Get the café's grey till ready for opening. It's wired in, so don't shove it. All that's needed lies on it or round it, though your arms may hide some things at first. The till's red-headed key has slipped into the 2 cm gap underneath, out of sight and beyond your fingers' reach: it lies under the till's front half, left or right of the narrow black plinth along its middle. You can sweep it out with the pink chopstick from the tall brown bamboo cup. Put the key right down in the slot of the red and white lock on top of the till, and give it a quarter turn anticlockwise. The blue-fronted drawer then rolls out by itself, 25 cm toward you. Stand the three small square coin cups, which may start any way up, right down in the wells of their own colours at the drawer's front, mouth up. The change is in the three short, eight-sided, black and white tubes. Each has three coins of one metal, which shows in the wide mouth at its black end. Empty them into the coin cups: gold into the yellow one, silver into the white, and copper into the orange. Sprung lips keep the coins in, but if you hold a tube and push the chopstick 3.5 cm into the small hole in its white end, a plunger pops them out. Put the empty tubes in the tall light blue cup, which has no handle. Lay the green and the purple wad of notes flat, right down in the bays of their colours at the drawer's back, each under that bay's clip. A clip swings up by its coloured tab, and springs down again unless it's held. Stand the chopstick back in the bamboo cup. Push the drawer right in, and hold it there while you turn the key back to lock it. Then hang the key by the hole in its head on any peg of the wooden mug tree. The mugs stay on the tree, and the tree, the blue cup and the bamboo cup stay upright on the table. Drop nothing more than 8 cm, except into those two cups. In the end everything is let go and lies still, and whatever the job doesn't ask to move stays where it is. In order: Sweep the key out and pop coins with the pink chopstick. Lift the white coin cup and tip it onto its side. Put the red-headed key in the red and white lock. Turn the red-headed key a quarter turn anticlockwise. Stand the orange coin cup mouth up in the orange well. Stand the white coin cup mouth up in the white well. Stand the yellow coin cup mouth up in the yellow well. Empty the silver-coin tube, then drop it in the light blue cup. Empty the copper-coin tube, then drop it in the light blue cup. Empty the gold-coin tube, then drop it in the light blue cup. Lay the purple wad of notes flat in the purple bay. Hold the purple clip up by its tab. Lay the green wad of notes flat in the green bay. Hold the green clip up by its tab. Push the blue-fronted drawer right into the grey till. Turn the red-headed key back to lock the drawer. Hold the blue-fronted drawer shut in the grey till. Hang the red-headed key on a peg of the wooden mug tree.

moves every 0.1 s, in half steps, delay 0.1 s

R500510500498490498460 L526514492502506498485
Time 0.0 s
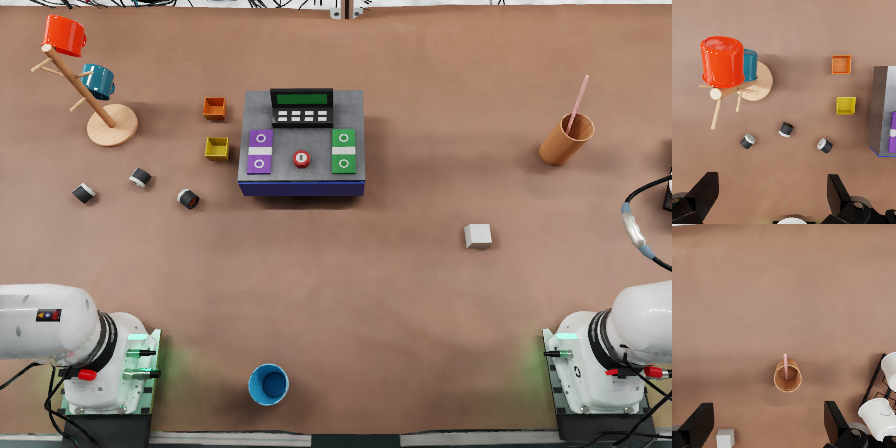C569 R639637418499599510600502498089e637589294 L376642408495600491600504497089e375590298

R500518500496480498460 L552526484504510494485
R498526498494472496460 L576538476508514492485
R498524498494476496467 L570530472508514492500
R498524498492476496483 L572528460510514490500
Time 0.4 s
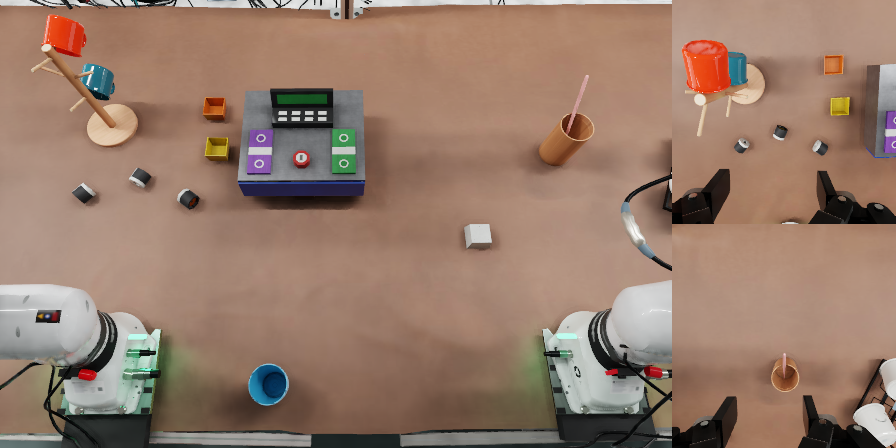C569 R639640418499600508600501506053e637589295 L382646409496600492600503493074e376589297

R498524498492472496491 L574526456510514488500
R498526496492468494500 L580530452512516488500
R500520496494474494500 L564524458510514490500
R500520496492474494500 L566528456510516490500
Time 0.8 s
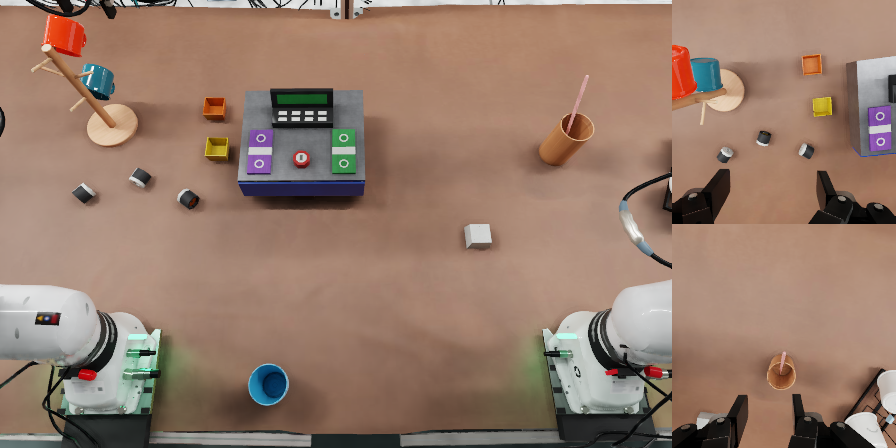C569 R639644419498600505598501519040e637590297 L393652406500600496599500486074e377588291

R500522494492472494500 L570530458510516488500
R500524494492468492500 L580534456510518488500
R502520496494474494500 L564526462510516490500
R502522496492472494500 L566526460510516490500
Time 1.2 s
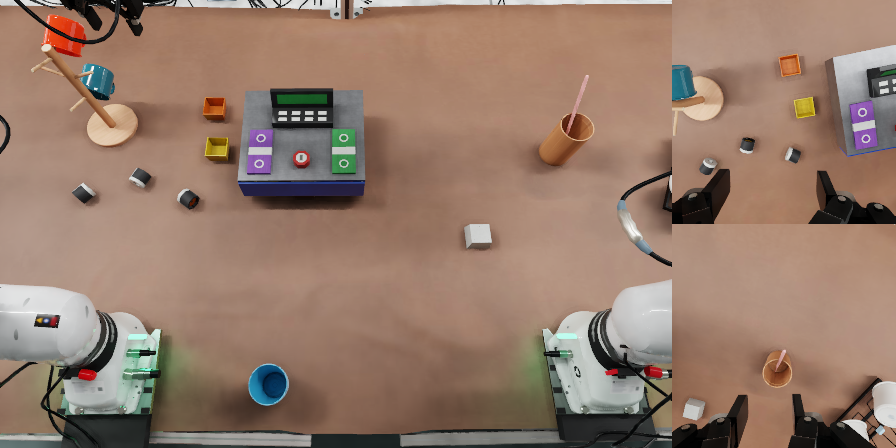C569 R638647418499600502595500532040e636590298 L403657402503600499598497479074e378587286

R502522494492470492500 L570526460510516488500
R502526494492468492500 L578530458512518488500
R500520496492474492500 L562522462510514490500
R500522494492474494500 L564524460510514490500
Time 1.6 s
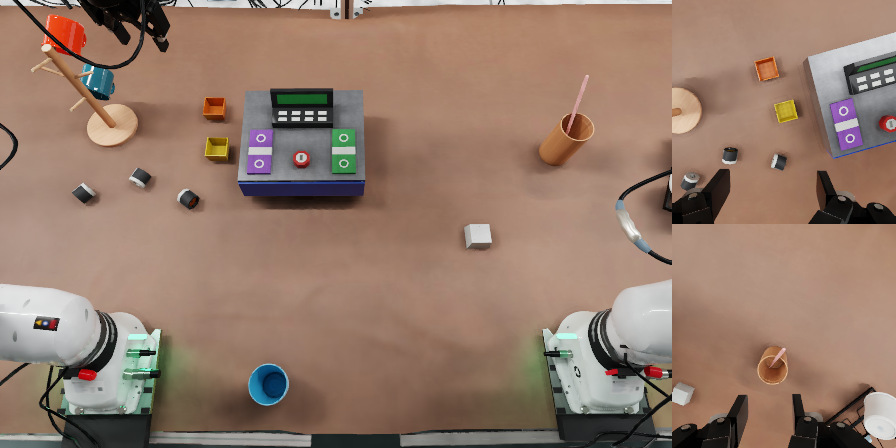C569 R638651418501600499590500545040e636591300 L414663398507600502596494472074e379587282

R502522494492472492500 L568524460510516488500
R504524494492468492500 L578530460512518486500
R502520494494474494500 L562522464510514490500
R502522496492472494500 L564524462510514490500
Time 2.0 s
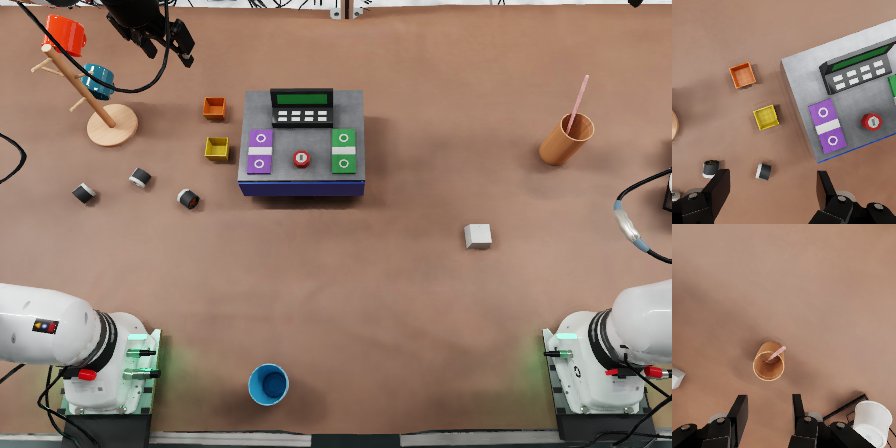C569 R638655418503600496583500556040e636591302 L424668395511599504593491465074e379587279

R502522496492470492500 L568524462510516488500
R502526496492468492500 L576526460512518486500
R500520496494474494500 L560520464510514490500
R502522496494474494500 L560520462510514490500
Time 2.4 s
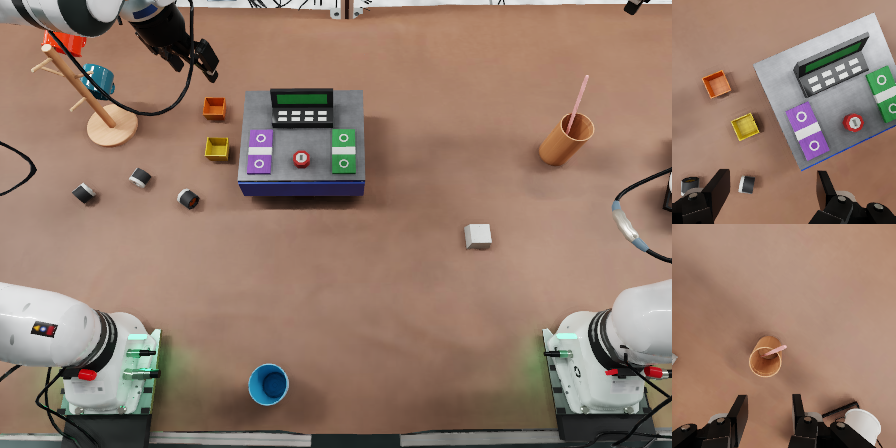C569 R638658418505600493574501567040e636592303 L435674391516599507590489458074e380587277

R504522496494470494500 L566522462510516488500
R504524498492466492500 L576526460510518488500
R502520498494474492500 L560520466510514490500
R500522500494474492500 L562522466510514490500
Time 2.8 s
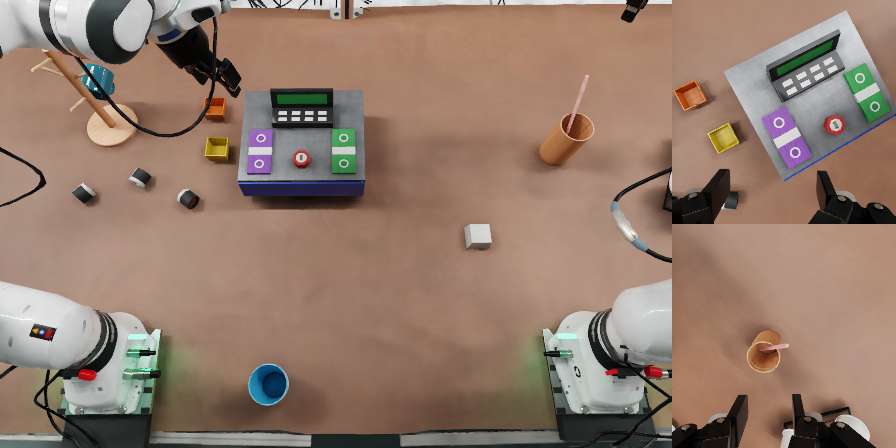C569 R638662417508599490565502576040e635592304 L445679388520598509586487451074e380587277

R500524500494470494500 L566524468510514488500
R502526500494466494500 L576528466510516488500
R504522502496474494500 L562524470508514490500
R504522502496472494500 L566526472508516490500
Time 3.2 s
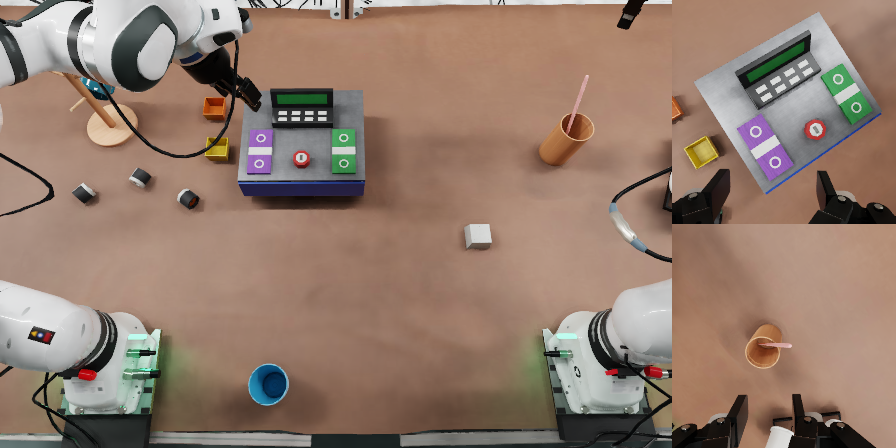C569 R638665417511599488554504584040e635593305 L455683383524596512582486445074e381587276

R502524504496470494500 L572530476508516488500
R502526504494466494500 L584538474508518486500
R500522504496474494500 L570532480506514490500
R502522504496472494500 L572534478504514490500
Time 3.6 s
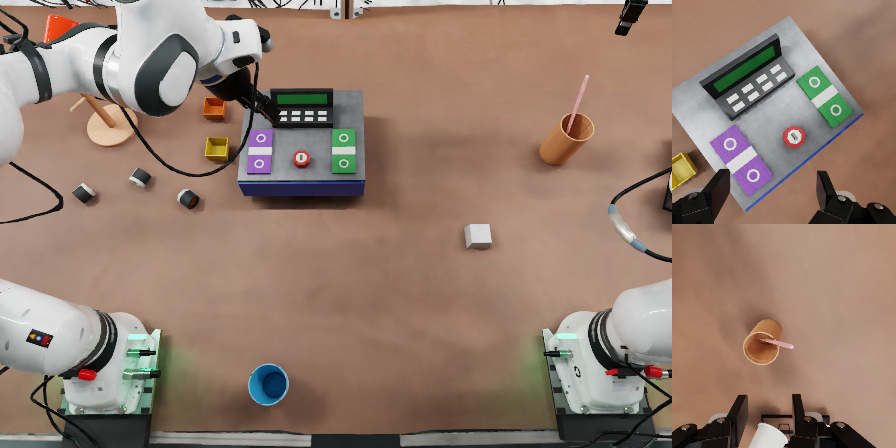C569 R638669416514598486542507590040e635593306 L465688379529595514577486438074e382587277

R502524504496470494500 L576534478506516488500
R502526504496466492500 L586538476508518488500
R502522504498474494500 L570532480506514490500
R500522502496472494500 L572534478506514490500
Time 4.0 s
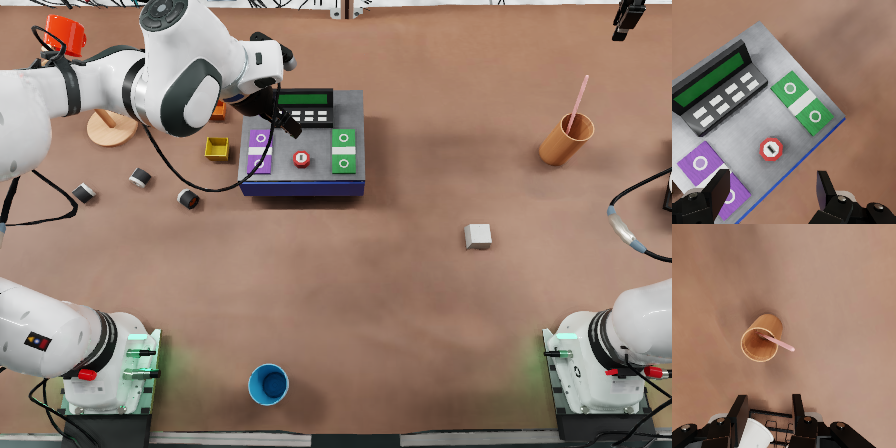C569 R638673416518597485530509595040e634593307 L475693376533593514572485432074e385587281

R502524502496470494500 L576534478506516488500
R502526502494466494500 L584538476508518488500
R502522504496472494500 L570532480506514490500
R502522504496472494500 L572534478506514490500
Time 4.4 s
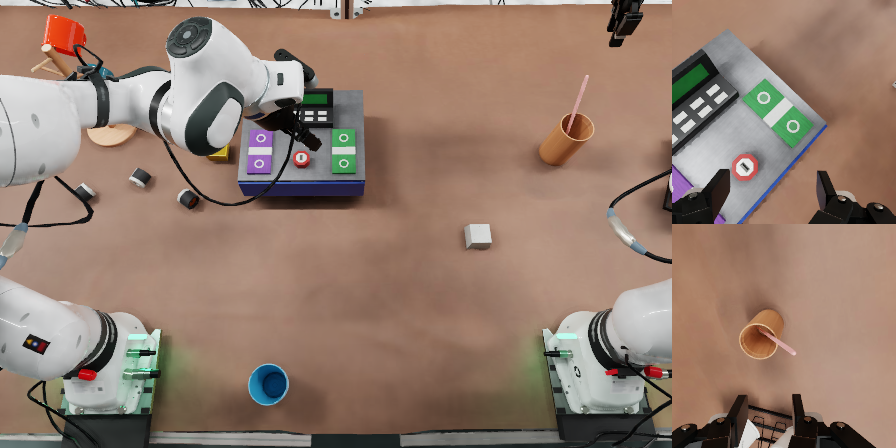C569 R638676416521597485517511598040e634594308 L485699373538591515566485427074e388588286

R502524504496470494500 L576532478506514488500
R502526504496466494500 L586534476506516488500
R502520504496472494500 L574528482504514490500
R502522502496472494500 L578530482506514488500
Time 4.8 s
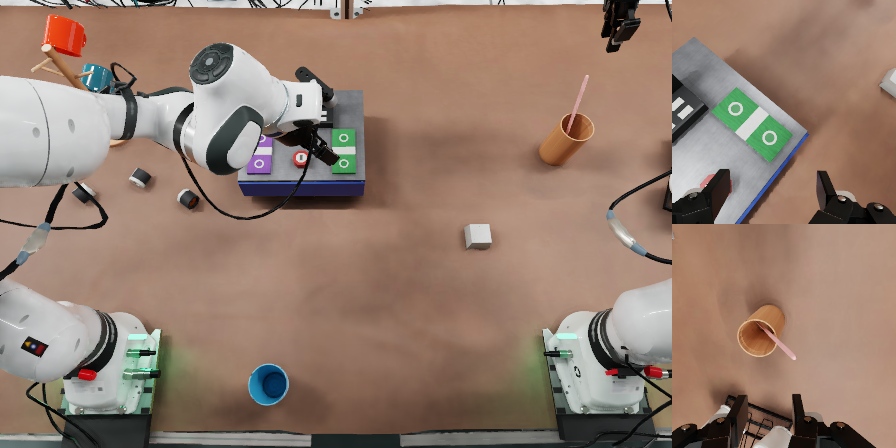C569 R638680416524596485504514599040e633594308 L495704369542590515561485422074e392590291

R502522502496470494500 L584530484506516488500
R502526504494466494500 L594534480508518488500
R502522502496472494500 L580528484506514490500
R500522504496472494500 L582530484506514490500
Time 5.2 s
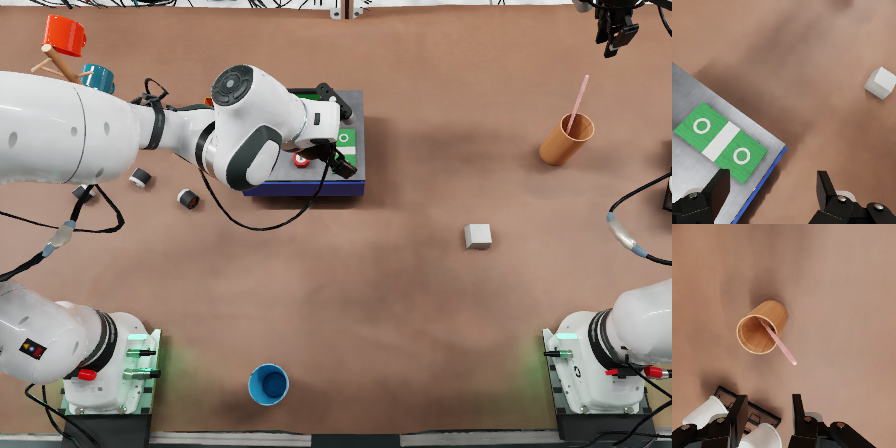C569 R638684416528595486490517598040e633594308 L505710365547587515555485418074e396592297

R500524504496470494500 L584532486508516490500
R500526504494466494500 L592534484510520490500
R502520502496472494500 L578528488508516490500
R502522502496472494500 L582530486508516490500
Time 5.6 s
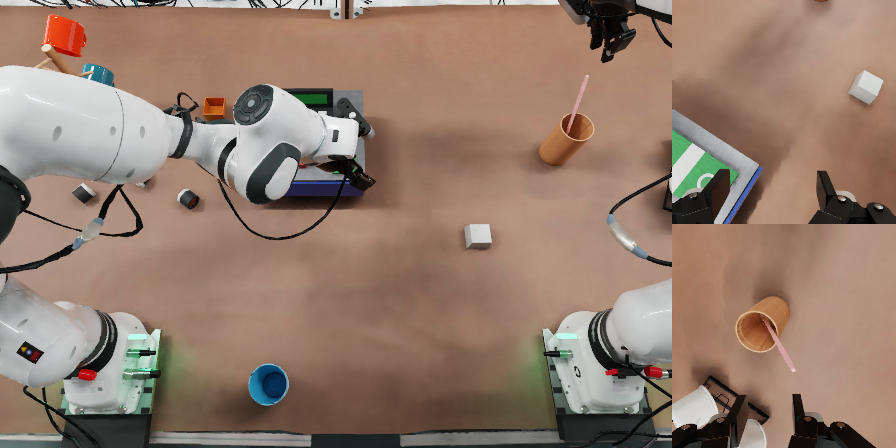C569 R637687416531594487478521595040e633594309 L515715361551585514548485414074e402596303

R502522502496470494500 L586532486508518490500
R500524502494466494500 L594534482510520490500
R500520502496472494500 L580528486508516490500
R500522502496472494500 L582532486510516490500
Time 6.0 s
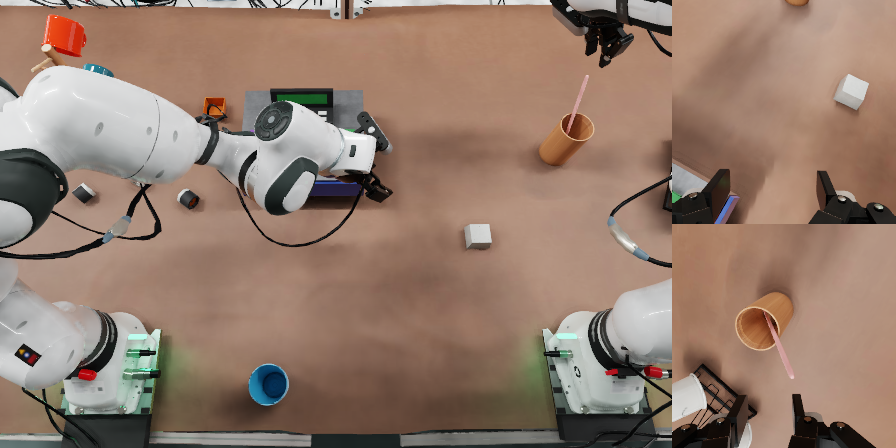C569 R638691416535593488465524591040e632594309 L525720358555583512541485410074e408601309

R500522504496470494500 L584534486510516490500
R502526504494466494500 L592536484512518490500
R500520504496472496500 L578528490510516492500
R500522502496472496500 L580532490510516492500
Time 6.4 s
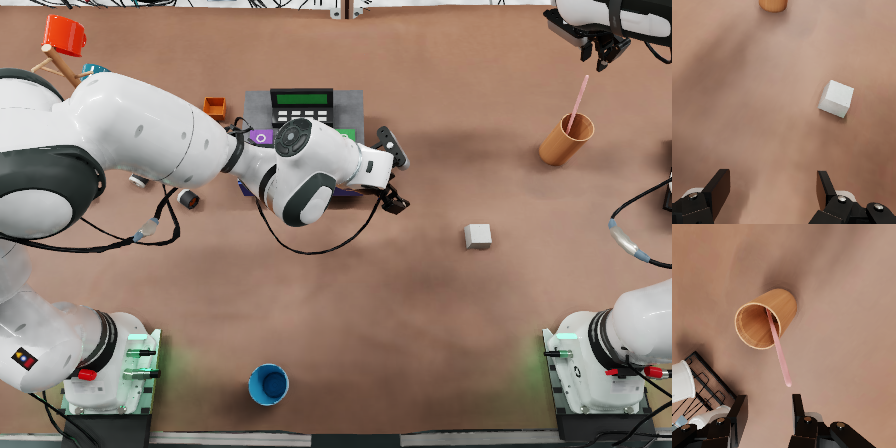C569 R637695416538592490454527584040e632594309 L536725354559580510534487407074e415608313

R500522502494470494500 L584532490512516490500
R500524502494466494500 L592536488512518488500
R500520502496472494500 L578530492510516490500
R500522502496472496500 L582534490510516490500
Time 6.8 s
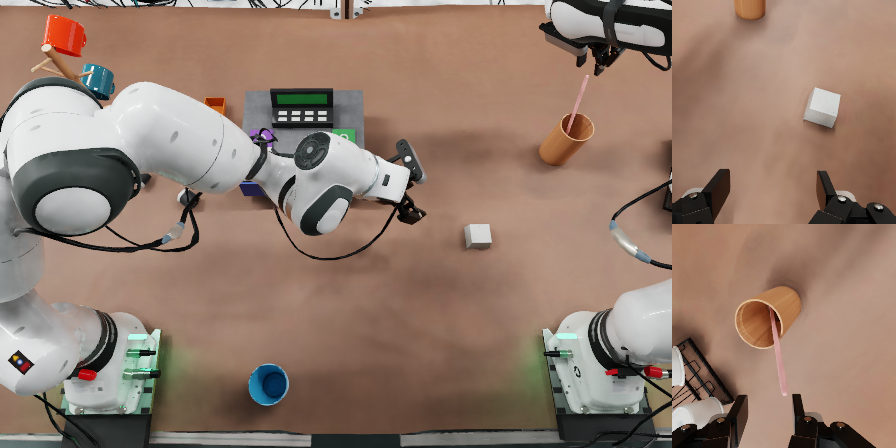C569 R637698416540591493444531577040e632594309 L546730350563577508527489404074e421615317

R500522502494470496500 L586534490512516490500
R500524504494466494500 L594536486512518488500
R500520504496472494500 L580528488512514490500
R500512502498480496500 L582530488512514488500
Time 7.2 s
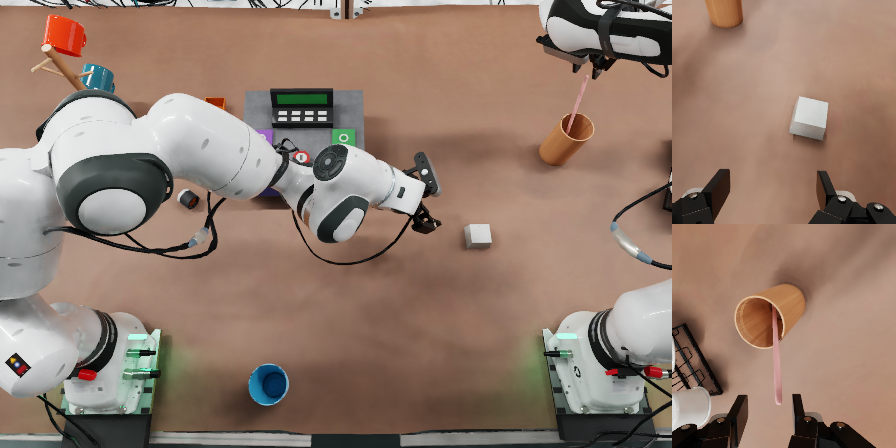C569 R637702416542591495435534567040e632594309 L556736347566575506519491402074e428624319

R500504502500488498500 L586532488512516488500
R500498504500492498500 L592534486512518488500
R500496504502494498500 L580528492510514490500
R502496504502494498500 L576526492510512490500
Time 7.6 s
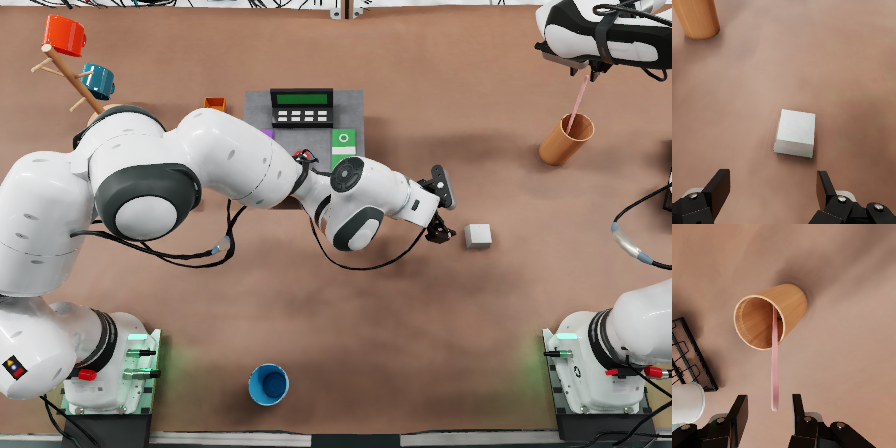C569 R637703416543590496432535564040e632594309 L566741344569572504512494401074e433633320

L568520492510512490500
L562516494510512490500
L554512496508510492500
R500498496 L546510496506508492500
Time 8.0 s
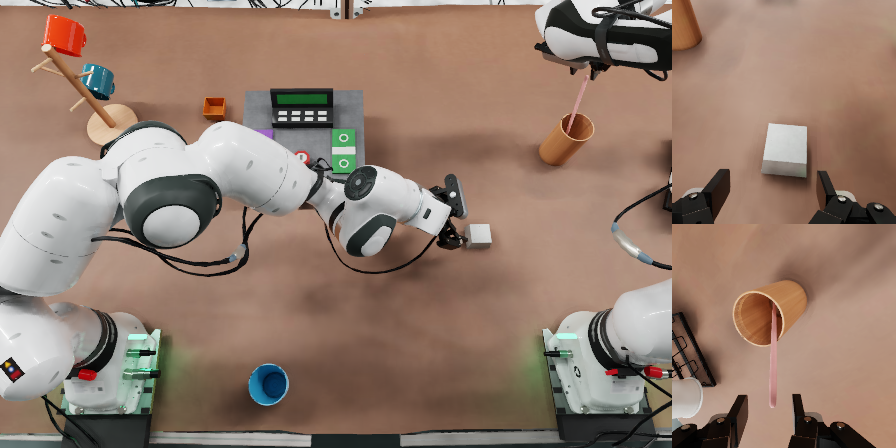C569 R637703417543590498430535563040e632594309 L574745342571570503507496400074e438641320

R500496496 L542506496506508494500
R500496496 L538504494506508494500
R502496498 L536502494504508494500
R502496498 L534502494504508496500
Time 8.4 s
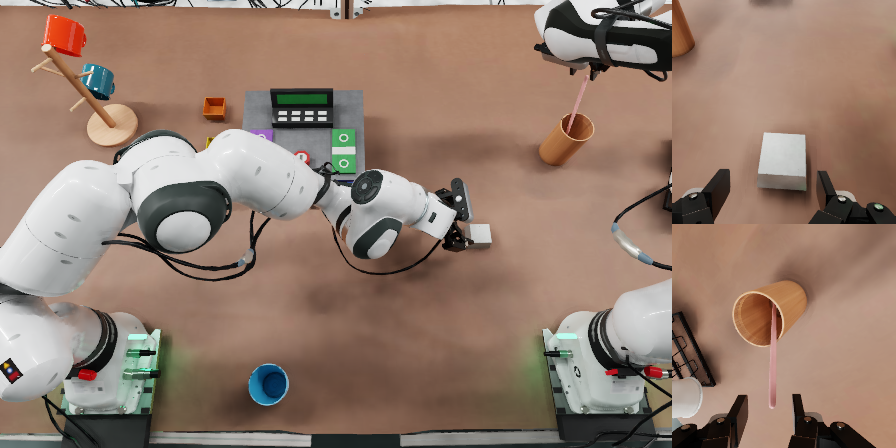C569 R637703417543590498430535562040e632594309 L578747341573569502505498400074e440646320

L532502494504508496500
L528500494504506496500
L522498494502506496500
L518496494502504496500
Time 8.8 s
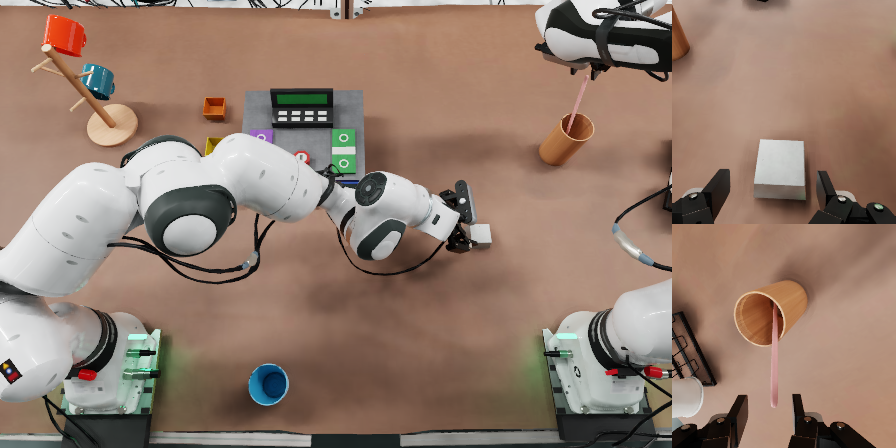C569 R637703416544590498430535563040e632594309 L580749341573568502504499400074e441649320

L516494496
L514494498
L514492498
L512494498
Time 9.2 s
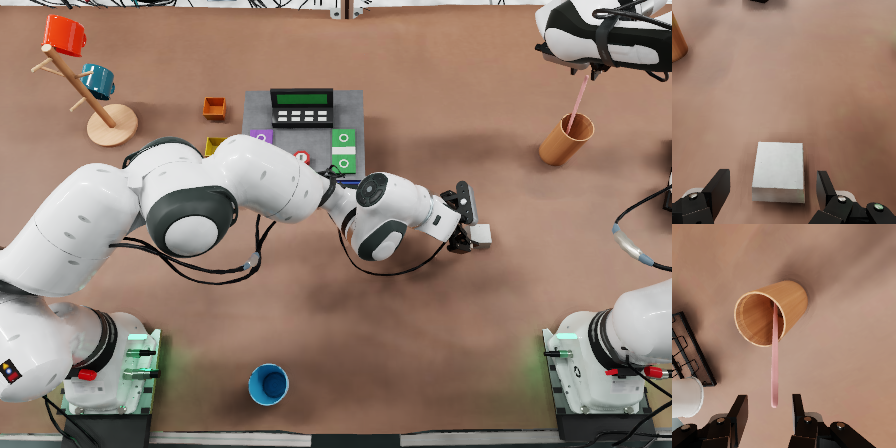C569 R637703416544590498430535563040e632594308 L581748341574567502503499400074e441649319

L508498498
hold
hold
hold
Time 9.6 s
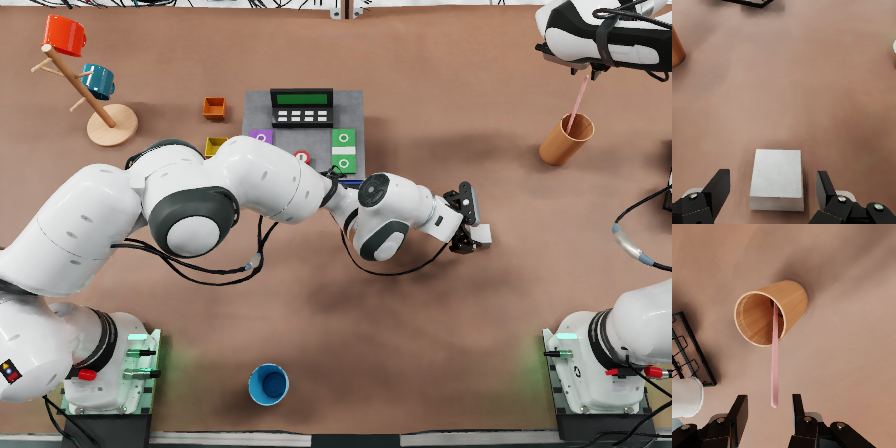C569 R637703416544590498430535563040e632594308 L583748340575567502502500400074e442650319

hold
hold
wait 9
R506516500498500500486 L504514498
R514532502498500500486 L508526496
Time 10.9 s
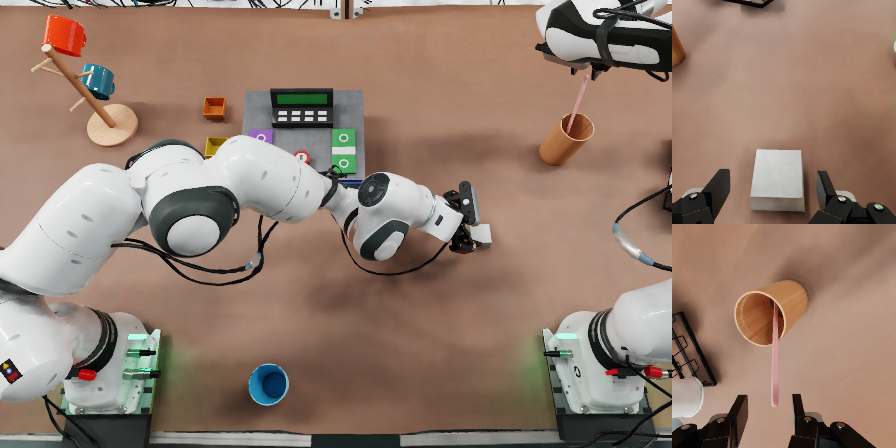C569 R638703416543590498430535563040e632594309 L583748341575567501502500400074e442651320

R518542502496500500487 L514536496
R520548504 L520538498
R518544506 L524536498
R514532508 L524524498
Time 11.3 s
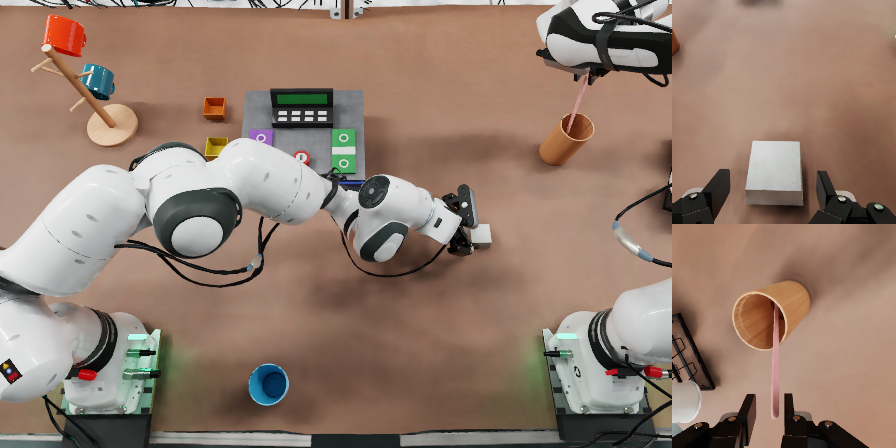C569 R640707416543590497430536562026e632595310 L583752340574567500501499400074e442653320

R510520508 L524520498
R508514506 L522516498
R506510506 L522518498
R508512504 L522518498
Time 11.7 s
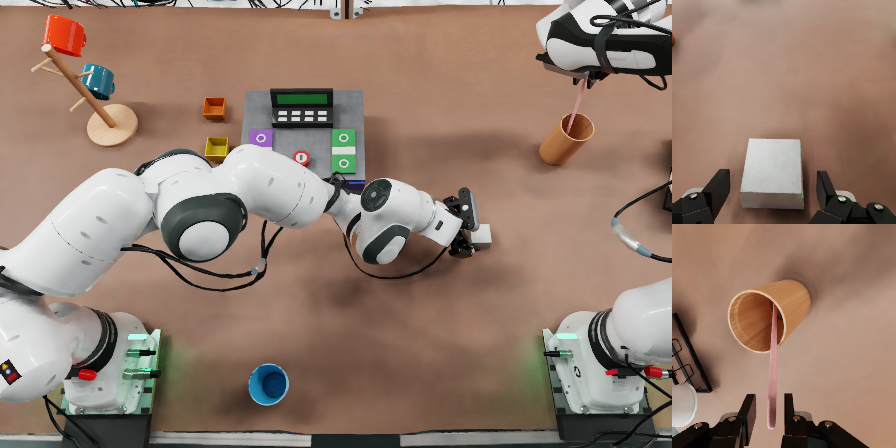C569 R641710416543590496430536562027e633595312 L584755340574567500502499400074e443657319

R510516504 L520514498
R510520504 L518510500
R510516504 L514506500
R508514504 L512504498
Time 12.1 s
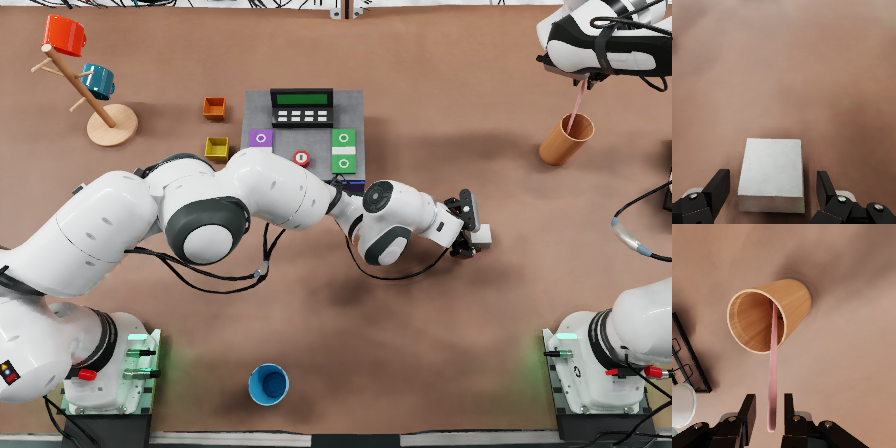C569 R641711416543590497430536562027e633595312 L585757340574567500502499400074e444659319

R506510506 L512502498
R504508506 L512502496
R504506506 L510504498
R504506506 L506504500
